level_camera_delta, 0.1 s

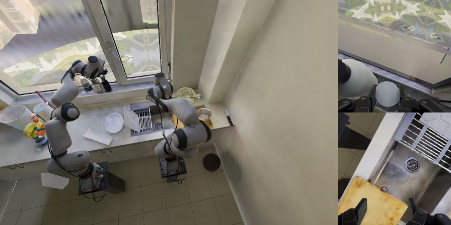R -63 982 750, 1 100 0, -66 1 75, 67. L -691 949 1107, -27 86 44, 85 1 52, 37. Camera 1322, 0 82 57, 100 0 0

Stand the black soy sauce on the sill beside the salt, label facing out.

R500500500500500500499 L501500503502499500529
